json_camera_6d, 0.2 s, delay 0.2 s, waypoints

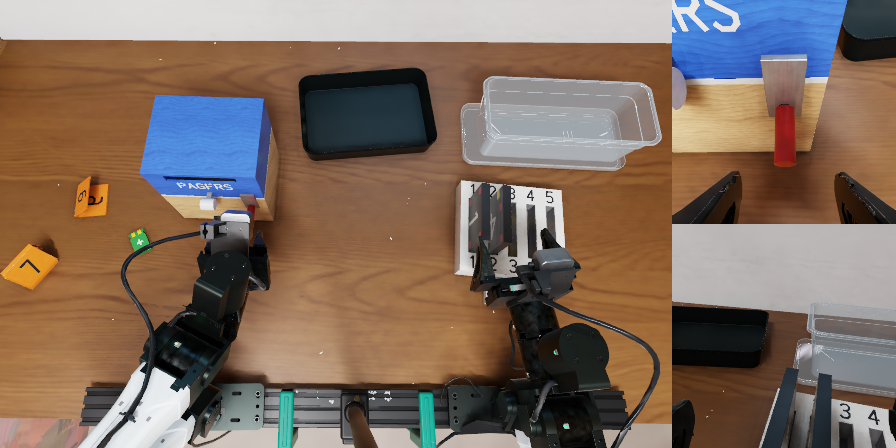R 262 26 630, -9 -91 40, 99 -11 -2, 91. L -148 20 701, 5 -62 78, 100 5 -2, 45. Camera 786, 0 -32 -95
{"right": {"position": [0.262, 0.026, 0.630], "rotation": [-0.066, -0.395, -0.916, 0.994, -0.110, -0.024], "gripper": 0.091}, "left": {"position": [-0.148, 0.020, 0.701], "rotation": [0.026, -0.784, -0.620, 0.999, 0.049, -0.020], "gripper": 0.045}}

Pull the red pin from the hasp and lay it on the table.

{"right": {"position": [0.262, 0.025, 0.630], "rotation": [-0.065, -0.393, -0.917, 0.994, -0.110, -0.023], "gripper": 0.091}, "left": {"position": [-0.148, 0.009, 0.715], "rotation": [0.020, -0.780, -0.625, 0.999, 0.038, -0.016], "gripper": 0.045}}
